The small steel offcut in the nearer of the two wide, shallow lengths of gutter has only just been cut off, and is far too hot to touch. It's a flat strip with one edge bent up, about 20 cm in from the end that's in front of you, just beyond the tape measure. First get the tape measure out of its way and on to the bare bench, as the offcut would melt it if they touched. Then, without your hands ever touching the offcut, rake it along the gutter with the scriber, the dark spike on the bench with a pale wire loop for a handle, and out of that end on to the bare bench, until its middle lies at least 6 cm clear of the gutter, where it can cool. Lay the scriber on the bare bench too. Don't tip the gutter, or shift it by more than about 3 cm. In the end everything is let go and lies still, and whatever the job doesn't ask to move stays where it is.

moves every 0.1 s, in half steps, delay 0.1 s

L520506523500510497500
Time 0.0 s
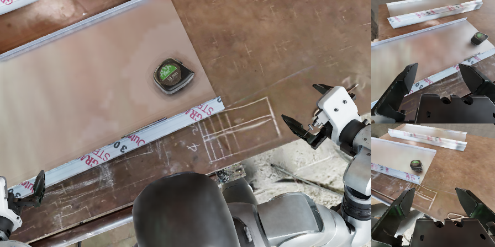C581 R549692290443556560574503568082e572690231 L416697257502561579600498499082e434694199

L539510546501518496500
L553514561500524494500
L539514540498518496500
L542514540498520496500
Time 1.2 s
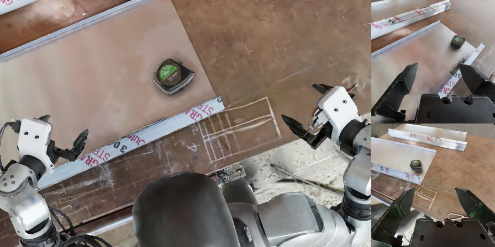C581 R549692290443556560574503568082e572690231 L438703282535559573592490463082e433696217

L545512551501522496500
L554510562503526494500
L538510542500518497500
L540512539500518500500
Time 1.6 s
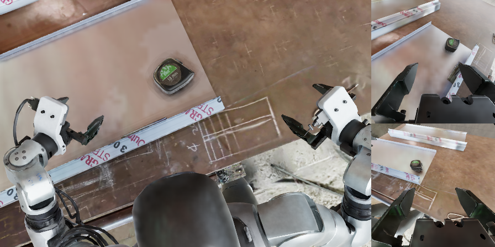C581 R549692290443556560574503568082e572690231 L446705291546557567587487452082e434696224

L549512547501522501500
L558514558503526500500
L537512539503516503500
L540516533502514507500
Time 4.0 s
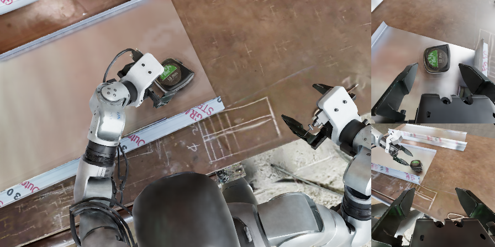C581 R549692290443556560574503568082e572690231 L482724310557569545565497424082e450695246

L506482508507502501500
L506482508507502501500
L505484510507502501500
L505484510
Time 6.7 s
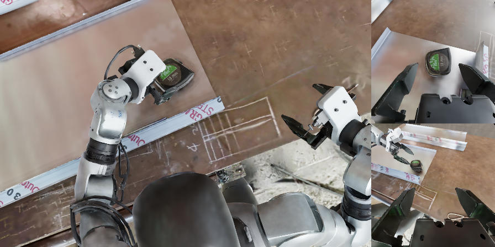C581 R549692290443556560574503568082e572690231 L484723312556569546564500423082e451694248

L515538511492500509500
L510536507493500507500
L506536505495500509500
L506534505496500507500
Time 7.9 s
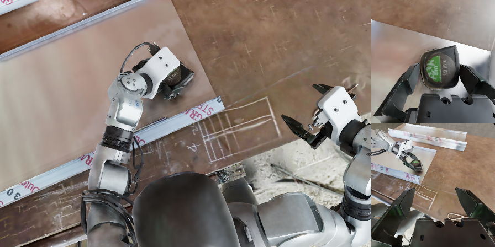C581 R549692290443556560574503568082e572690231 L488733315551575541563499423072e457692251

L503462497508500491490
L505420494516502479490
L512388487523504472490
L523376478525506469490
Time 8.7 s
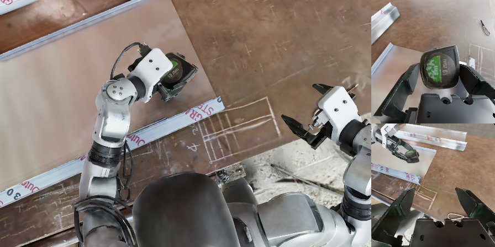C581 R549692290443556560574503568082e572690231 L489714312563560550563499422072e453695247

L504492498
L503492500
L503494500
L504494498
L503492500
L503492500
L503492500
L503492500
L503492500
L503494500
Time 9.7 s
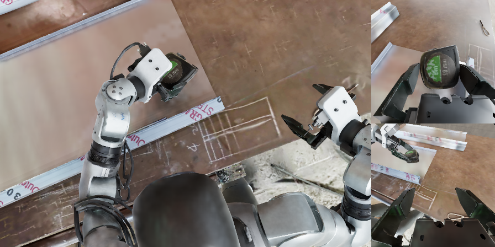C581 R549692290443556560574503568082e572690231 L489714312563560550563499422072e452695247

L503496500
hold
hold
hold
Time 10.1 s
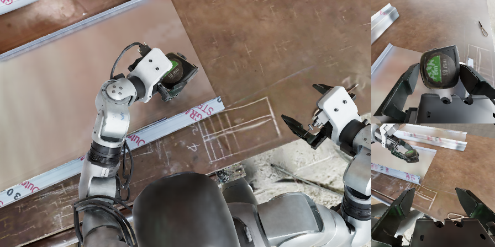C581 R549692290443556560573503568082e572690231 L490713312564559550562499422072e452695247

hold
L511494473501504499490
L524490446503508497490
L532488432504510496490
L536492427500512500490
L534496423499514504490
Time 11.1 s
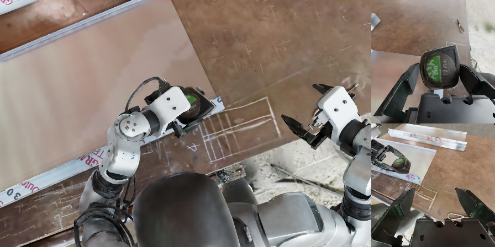C581 R549692290443556560573503568082e572690231 L500710291569559542551500414072e452701240

L530520425491512510490
L530528425491512510490
L525524442492508509490
L518542459492504512490
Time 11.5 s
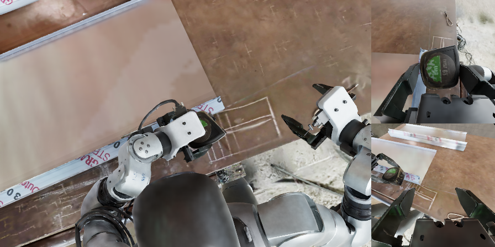C581 R549692290443556560573503568082e572690231 L505712278569564534544500410072e453703238

L513564468492502515490
L507582477491500516490
L504586490494500516490
L500572497494498513490
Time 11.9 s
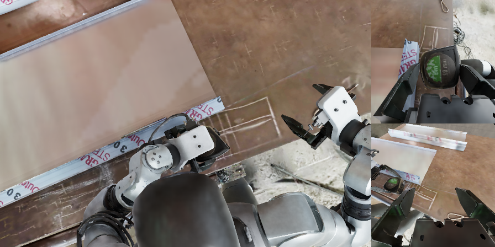C581 R549692290443556560573503568082e572690231 L507722272564571529542499409072e453705234

L500560497496500510490
L500544497497500506490
L500538497497498506490
L501524499
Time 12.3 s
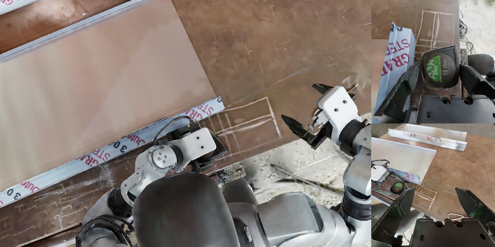C581 R549692290443556560573503568082e572690231 L507732272561575527541500409072e453706231

L500516497
L503508497499500501514
L504506496499500499510
L501506496497498500508
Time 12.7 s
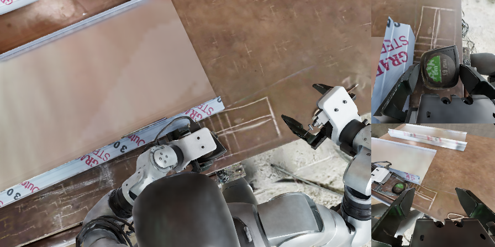C581 R549692290443556560573503568082e572690231 L507733273560575528541501409076e453706231

L500510494
L498510493
L500510494
L497510494
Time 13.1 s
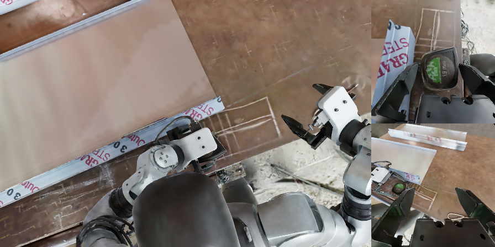C581 R549692290443556560573503568082e572690231 L507732273560575528541501409081e453706231

L497464494501498493500
L495418493505498486500
L477392484506498481500
L460396475503498479500
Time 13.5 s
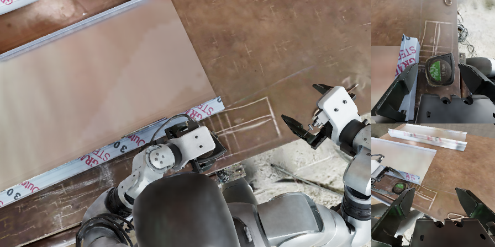C581 R549692290443556560573503568082e572690231 L507722273564570531541503409081e452705232

L439428478502494480500
L457464485497492492500
L454478491496488496500
L451480491494488497500e446470489
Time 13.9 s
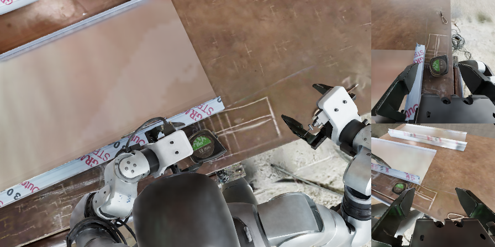C581 R549692290443556560573503568082e572690231 L499709271570562535543502410081e446702232

L432484495496482499500e433466469
L430490488493484496500
L423496498494478495500
L446498503496484496500
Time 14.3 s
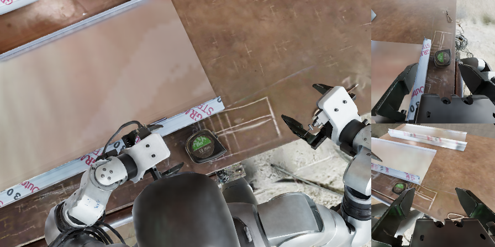C581 R549692290443556560573503568082e572690231 L487706270567562541551502414081e436697226

L444496506498484496500e465470444
L431498505497482497500e462462431
L415498504496478496500
L445494507500484494500
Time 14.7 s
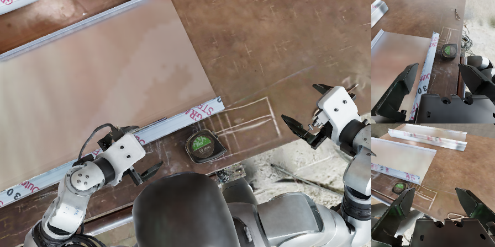C581 R549692290443556560573503568082e572690231 L474705270563562547560501420081e429691215

L439496507500484497500
L424498507499480499500
L404502508497474500500
L430500506500480500500
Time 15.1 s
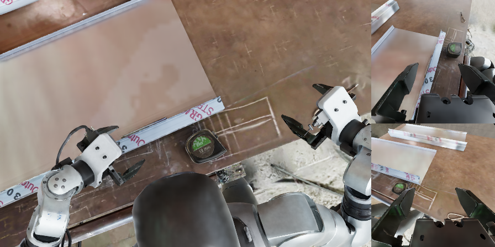C581 R549692290443556560573503568082e572690231 L466704271561560552565500424081e428689208

L428500508500480503500
L418500504499480501500
L402502504496476502500
L428504502497480500500
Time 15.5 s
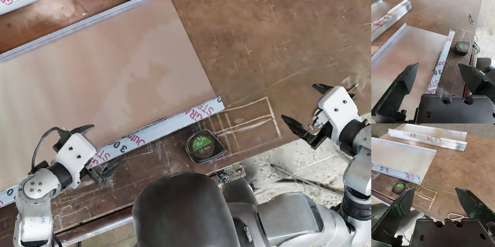C581 R549692290443556560573503568082e572690231 L453702272556558559572500431081e428686203

L428502502497480500500
L419504500497478500500
L401504499496474502500
L426506498496480502500
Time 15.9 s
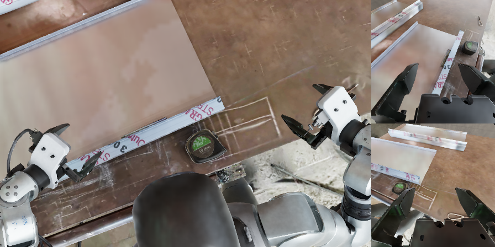C581 R549692290443556560573503568082e572690231 L441701273550557565579501439081e427685201

L426504498494482500500
L418504496494480500500
L406504496494476500500
L427506494494480500500
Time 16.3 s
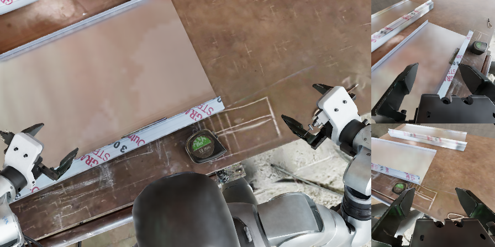C581 R549692290443556560573503568082e572690231 L431700274546557569583500445081e427684201

L439506493494482500500
L443506494496484502500
L443506494496486502500
L450508493494488500500
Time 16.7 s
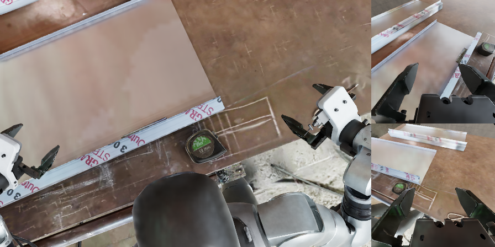C581 R549692290443556560573503568082e572690231 L422699274540556572587500451081e426682202

L460510491493488502500
L466510490493488502500
L470510492493490502500
L470508492494492500500
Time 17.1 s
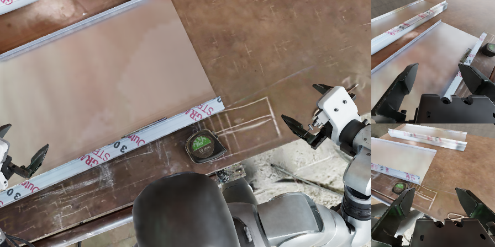C581 R549692290443556560573503568082e572690231 L418699274538556574589500454081e425682203

L473510492494492500500
L474510490493492502500
L474510490493492502500
L478510491493492502500
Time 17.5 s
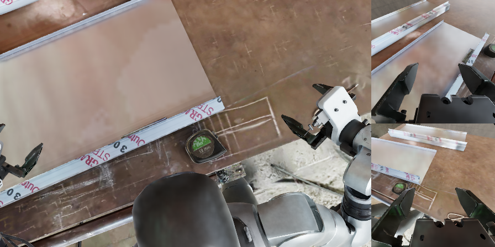C581 R549692290443556560573503568082e572690231 L415699274536556575590501456081e425681204

L484510491494494500500
L487510491493494502500
L487510491493494502500
L487510491493494502500
L487510491494496500500
L487510491494496500500
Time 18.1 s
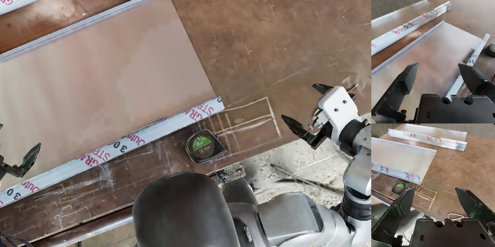C581 R549692290443556560573503568082e572690231 L414699274535556575590500457081e425681204

L490508491494496500500
L493506493494496500500
L493506493
L494506495
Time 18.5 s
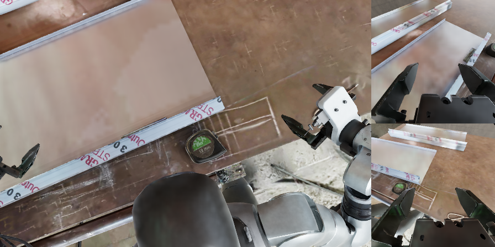C581 R549692290443556560573503568082e572690231 L413699274535557575591500458081e425681204

L494506495
L494506495
L494506495
L494506495
L494506495
L493506493
L493506493
L494504495
L493504496
L493504496
L494504495
L496504496
L496504496
L496502496
L496504496
R509508502499510499500 L496504496
R517516508494522497500 L494502497
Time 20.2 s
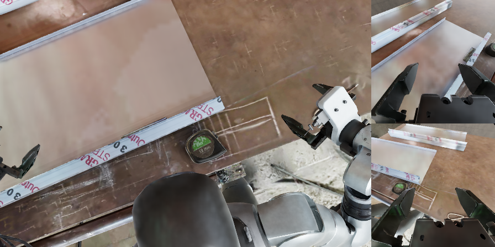C581 R549692290443556560574503567082e572690230 L413699274535557574591499458081e425681204

R520522510494528497500 L493502496
R525524511493530496500 L494504495
R526524510493530496500e500498494 L494504495
R525522509493530496500e503498497 L496504496
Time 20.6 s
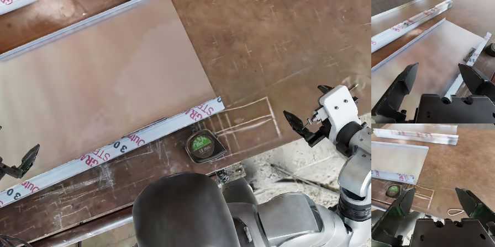C581 R552696292454559566584504554082e571691230 L413699274535557574591499458081e425680204

R519522506491526498494 L494502497
R523522507491530498494 L494502497
R522524506491528498500 L494502497
R522524506491528498500 L494504497
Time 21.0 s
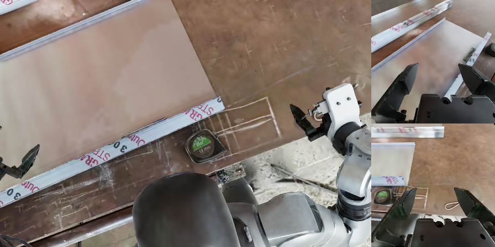C581 R557699294468563571592504538077e571691231 L413699274535557574591499458081e425680204

R519524506491528498500 L496504496
R516520506492528500500 L496504496
R510518504492526503495 L496504496
R516520506493528502495 L496502496
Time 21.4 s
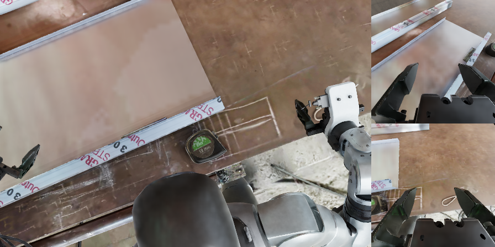C581 R562704296484567572598503518075e572689230 L413700274535558574591499458081e425680204

R516520506493526499500 L496502496
R516522506493526499500 L494502497
R517524505492526500500 L494502497
R517524505492526500500e505492494 L494504497
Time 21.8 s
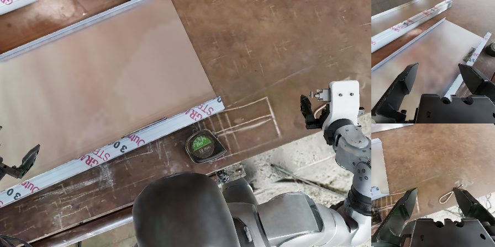C581 R566708297498571571600502500072e572690231 L413699274535557574591500458081e425680204

R516524506493526499500e509486490 L494504495
R517524508494530500500 L494504495
R513520509496528502500 L494504495
R514522505496530502494 L494502497
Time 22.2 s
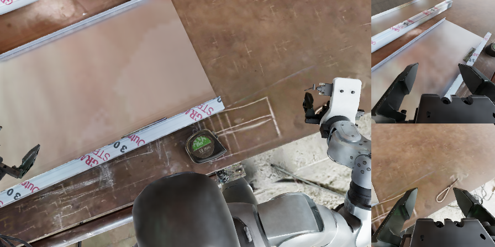C581 R570712298510573567599500485072e573689230 L413700274535558574591499458081e425680204

R514524502497532500494e497502497 L494502497
R510520501497526500500e498502496 L494502497
R508520500499526499494 L496504496
R510522498500528500494 L496504496
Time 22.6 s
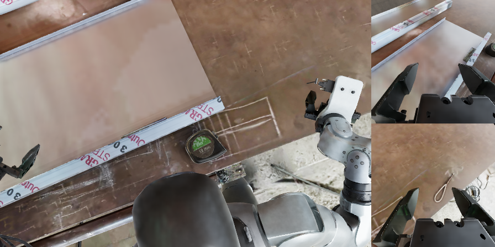C581 R573717298524575562594499466065e571691231 L413699274535558574591499458081e425680204

R510520498501528499500 L496504496
R512516495503526497495 L494502497
R510516495503526497495 L494502497
R508514494503524497500 L494502497
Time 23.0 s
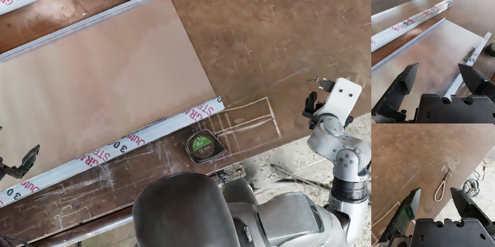C581 R574721297533575557587499451058e567695230 L413700273535558574591499458081e425680204

R506510497504520496500
R506508497504518496495
R504508498504516496495
R503506497503514497500
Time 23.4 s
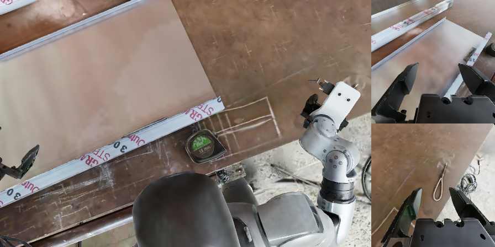C581 R575724296540574554581499441054e564698230 L413700273534558574591499459081e425680204

R503506497503514497500
R501504499503512497500
R501504499504510496500
R501502499503508497500
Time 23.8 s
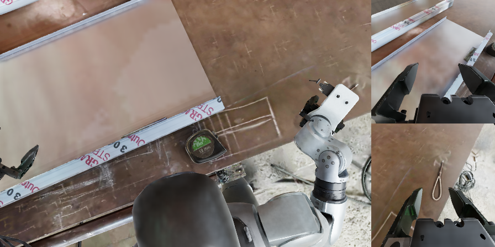C581 R576726295545574550575498434053e561700230 L413700273534558574591499459081e425680204

R500502500504508498495
R500502500504508498495
R500504500504508498500
R500502500504508498500
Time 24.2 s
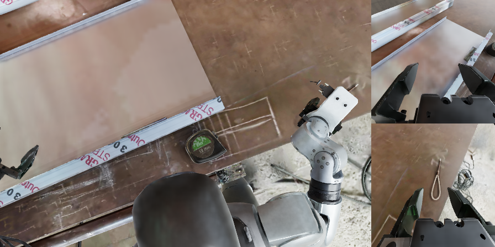C581 R576727294549573548571498430048e559701229 L412700273534558574591499459081e425680204

R500502500504508498500
R500502500503510497500
R499504501503508497500
R499504499503510497500
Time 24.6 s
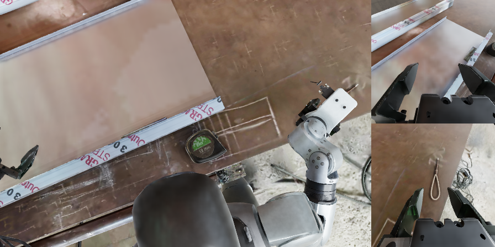C581 R576728293551572546568499427048e557702229 L412700273534558574591499459081e425680204

R500504497501510499500
R500502500503506500500
hold
R497498503e490506502
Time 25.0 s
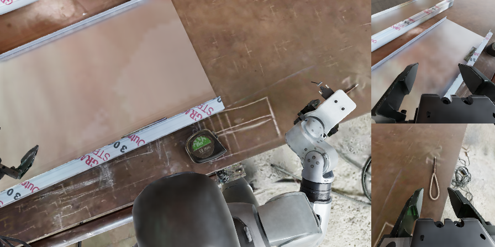C581 R577729293554572544564499423048e555703229 L412700273534558574591499459081e425680204

R496498502e489506503
R499496501
R500492503
R499494504
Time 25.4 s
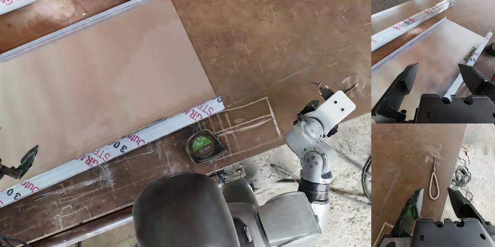C581 R577730292554572543563499423048e554704229 L412700273534558574591499459081e425680204

R497494506
R497494506
R497494503
R497494503
R497494503
R497494503
R497494503
R497494503
R497496503
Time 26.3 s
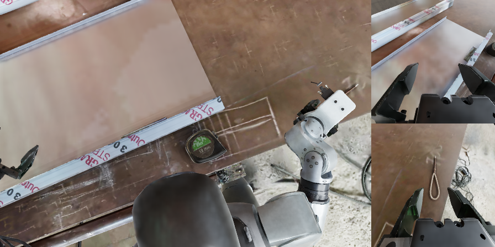C581 R577729293554572544564499423048e554704229 L412700273534558574591499459081e425680204

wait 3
R500502503
R501506501
R501510501
R501512501
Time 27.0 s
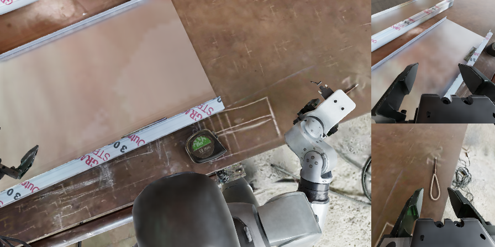C581 R577729293554571545564499423048e554704229 L412700273534558574591499459081e425680204

R501512499
R501508499
R501508499
R500510500
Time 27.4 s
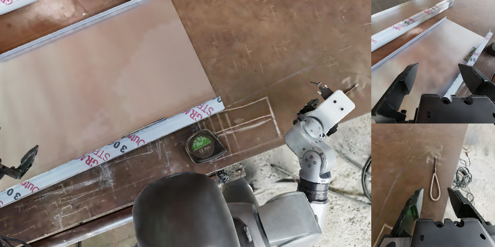C581 R577730293554571545564500423048e553704229 L412700273534558574591499459081e425680204

R500512500499498499500
R501512499
R503512500
R503510500
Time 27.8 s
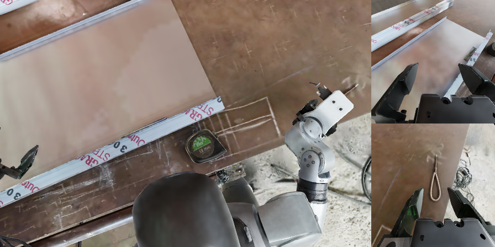C581 R577732294554571545565499424048e553704229 L412700273534558574591499459081e425680204

R501512499
R501510499
R501512499
R501510499
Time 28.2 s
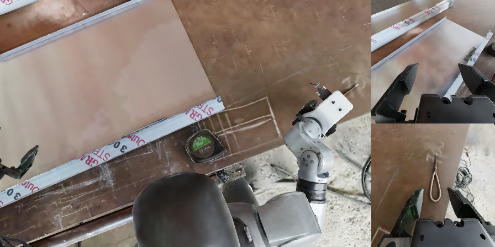C581 R577733294554571545565499424048e553704228 L412700273534558574591499459081e425680204

R501510499
R501510499
R501510499
R501508499
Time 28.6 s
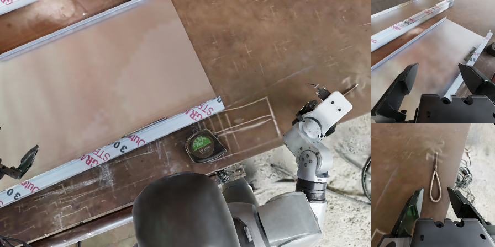C581 R577735294554571545565499424048e553704228 L412700273534558574591499459081e425680204

R500510497
R499510499
R499512499
R501508499
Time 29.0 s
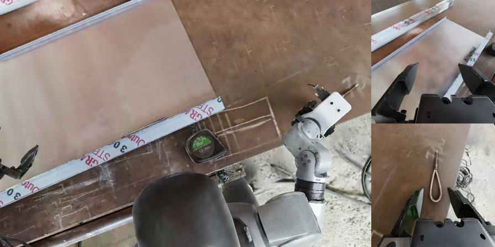C581 R577736294554571545565499424048e553704228 L412700273534558574591499459081e425680204

R500508500
R501510499
R501512499
R500508500
